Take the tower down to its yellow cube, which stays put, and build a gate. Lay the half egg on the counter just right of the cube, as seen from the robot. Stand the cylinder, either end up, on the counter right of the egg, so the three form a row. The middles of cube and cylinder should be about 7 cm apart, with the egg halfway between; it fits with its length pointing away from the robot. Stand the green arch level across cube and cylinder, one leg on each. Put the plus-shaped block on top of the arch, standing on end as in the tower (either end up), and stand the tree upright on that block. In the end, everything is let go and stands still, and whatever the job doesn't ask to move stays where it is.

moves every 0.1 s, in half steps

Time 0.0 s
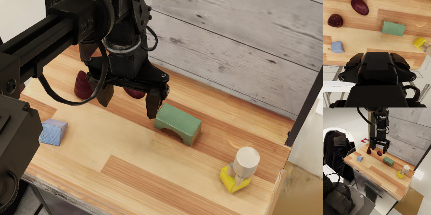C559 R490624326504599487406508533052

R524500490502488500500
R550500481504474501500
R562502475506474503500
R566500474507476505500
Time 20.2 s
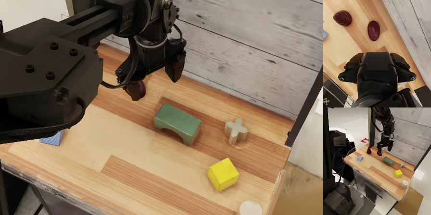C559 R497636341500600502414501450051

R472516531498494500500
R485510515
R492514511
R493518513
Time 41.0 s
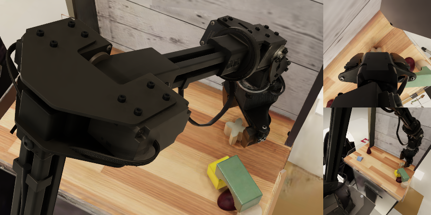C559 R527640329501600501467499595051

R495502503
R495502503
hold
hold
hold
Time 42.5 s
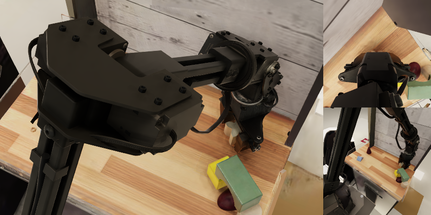C559 R526648329501600501466500594031

R502494500498500500463
R506498503498498498477
R508468500501492496477
R509440496503486496477
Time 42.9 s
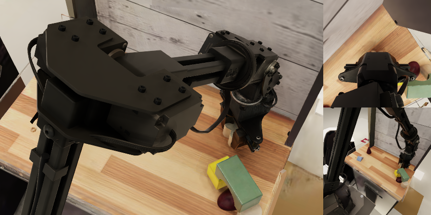C559 R525646329499600499463500593024

R506420479500478498490
R503404464500474498490
R499416441500472498490
R503428421502472498490
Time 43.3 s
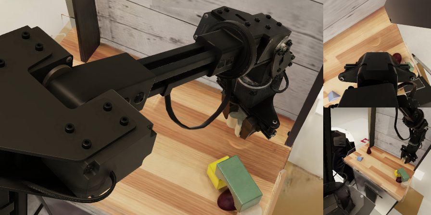C559 R525630322500600501442499581024

R501462421500480498490
R504486438503488496490
R501498451501490496490
R503498464501494496490
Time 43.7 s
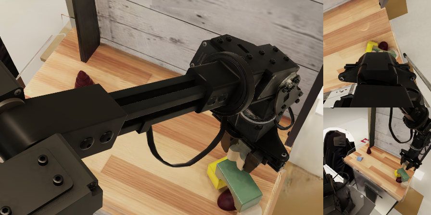C559 R524628311499600500432499574024

R503504474500496498490
R505510483500496498490
R505512487
R504512489500498498490
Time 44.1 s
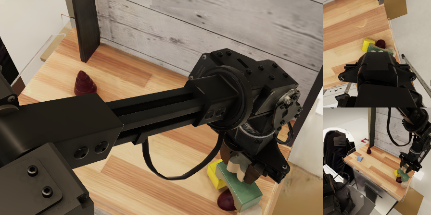C559 R524630308500600501430500571024

R502512488
R502512488500498500490
R504512489
R503508493
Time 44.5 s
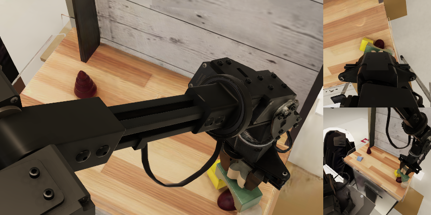C559 R524631307501600501428500569024

R503504494
R503502494
R503500494
R503500496
R503500496
R505498497
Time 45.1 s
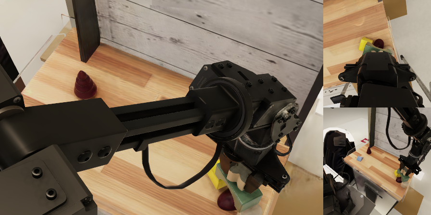C559 R524632306500600501428500570024

hold
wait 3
R500502500
R498504500
R498504498
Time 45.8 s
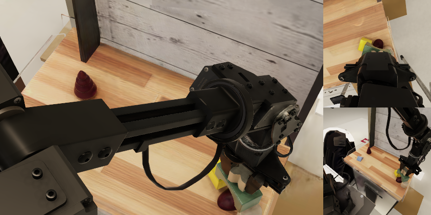C559 R524632306501600501429500570024

R498504498
R498502500498498500529
R500502500498498500529
R502470500500500500524
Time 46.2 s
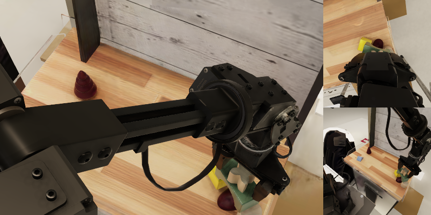C559 R524632306500600501429500570049

R504436501500502498506
R487442514500494498500
R476456528503488496500
R455482536500480500500
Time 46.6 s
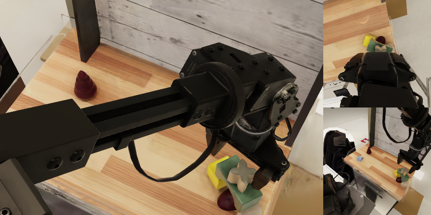C559 R521625308500600501425500567051

R441492546500474500500
R436494549498474500500
R456496530498484500500
R459498533500484500500
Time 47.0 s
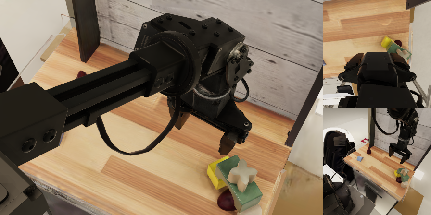C559 R512624316501600501417500555051

R451500542500480500500
R441500554500474498500
R458500539500482498500
R457500537500482500500
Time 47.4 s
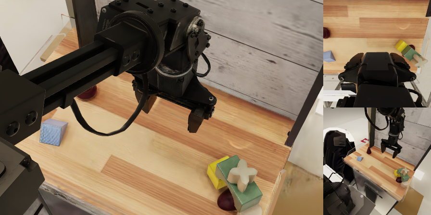C559 R503624323500600501410500544051

R447502543500478500500
R437504551500474500500
R455502536500482500500
R457504535500484500500
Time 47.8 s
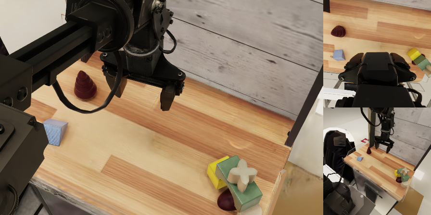C559 R494625330500600501405500531051

R447506543500480500500
R436508549500474500500
R453506534498482500500
R455510534498482500500
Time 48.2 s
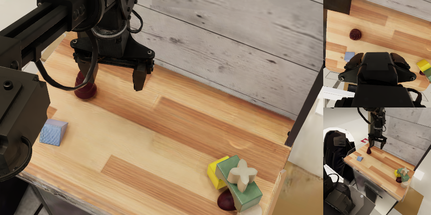C559 R485626338500600501402499519051

R452514538500480500500
R448516537500478500500
R457512533500482498500
R474506522500488498500
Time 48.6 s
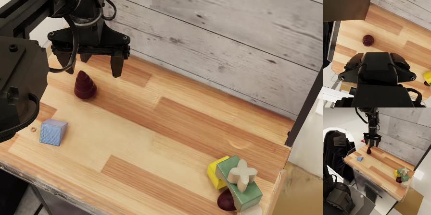C559 R477629343499600501400499508051

R479510516500490500500
R481514515500490500500
R483516515500490498500
R483512513500492500500
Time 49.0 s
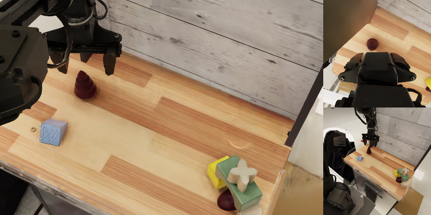C559 R474632346500600500400500503051

R486510512500492500500
R486508510502492500500
R486508510502492500500
R486510510500492500500
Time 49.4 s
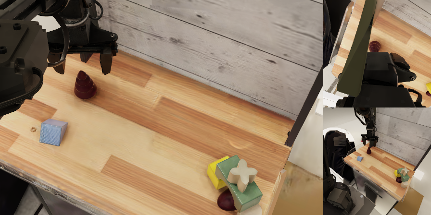C559 R473633347500600501400500500051

R488508508
R491502506
R495498505
R495498505
R495498505
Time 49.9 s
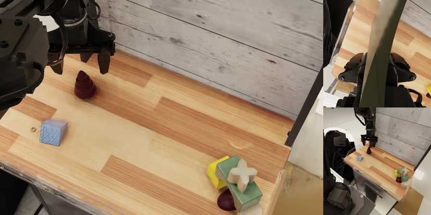C559 R472634348500600500400500498051

R495500503
hold
hold
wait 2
R505520495498502500500
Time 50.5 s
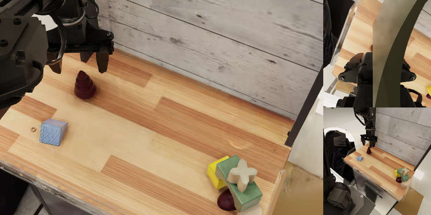C559 R472635348500600501400500497051

R508538491498504500500
R502548490
R494548489
R494536491
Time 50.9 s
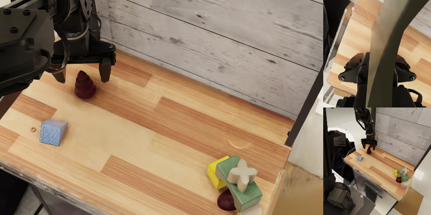C559 R472641349500600502400500497051

R496528491
R499516494
R499508494
R500500492498502502460
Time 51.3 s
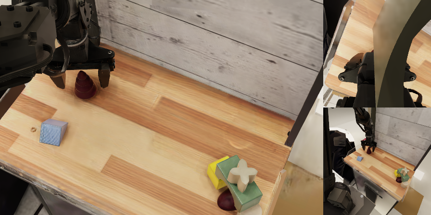C559 R471644348500600502400500497045

R500494492498502502460
R501496496498502502463
R502500500498502500474
R511470496500506500474
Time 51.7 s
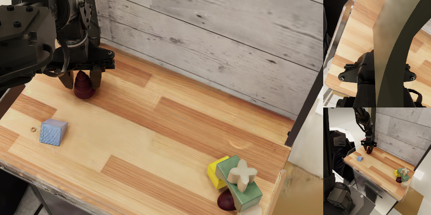C559 R471644348500600501400500497027

R520434492500508498474
R542418471500512498490
R559412456500514500490
R566432449500516500490
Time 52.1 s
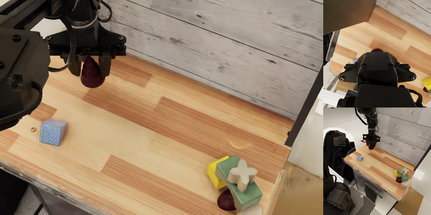C559 R478630343500600502400500502027

R563456449500514500490
R557468448498512502490
R559472448500514502490
R561476448500514502490
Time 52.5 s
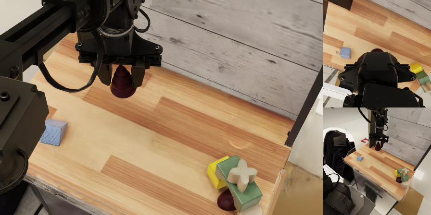C559 R489624335500600502400500508027

R561478446498514502490
R538486462498510500490
R538488460498510500490
R550488452498510502490
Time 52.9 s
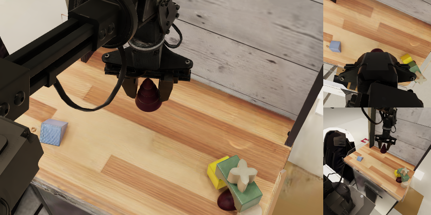C559 R498621328500600502401500512027

R561486444498514502490
R540492461498510502490
R538494462500510502490
R546496452498510502490
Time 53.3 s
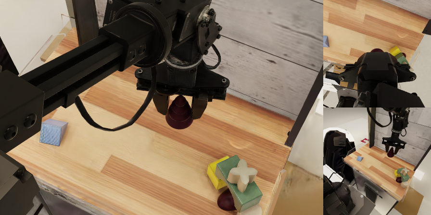C559 R505620322501600502401500515027

R557494444498514502490
R536496460500510502490
R535500466500510502490
R539502467500508500490
